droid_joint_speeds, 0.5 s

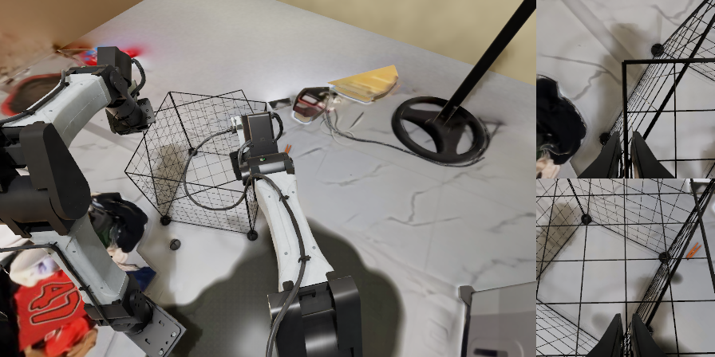R joints 45 135 119 -32 -7 -6, 424 225 336, 39 56 -73, 81 -58 -1, 8. L joints 38 110 92 -49 -6 -15, 348 526 336, 23 32 -92, 81 -59 0, 10. Camera 113 -39 897, 44 29 -85, 55 -84 0

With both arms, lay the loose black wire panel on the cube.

[0.01, -0.02, -0.03, 0.02, 0.00, 0.00, 0.77, 0.01, -0.01, -0.02, 0.00, 0.00, 0.01, 0.78]
